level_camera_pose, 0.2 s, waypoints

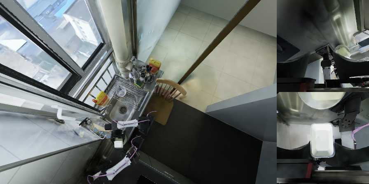R -184 1151 -131, 7 67 -74, 100 -3 7, 82. L -234 1156 -334, -14 99 -6, -44 -1 90, 86. Camera 1349, 0 95 31, 100 0 0
R454788217507567426600497507082 L442789167486599494456499590086

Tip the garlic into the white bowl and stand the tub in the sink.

R454788221506576435600498507056 L442789167486599494456499590087
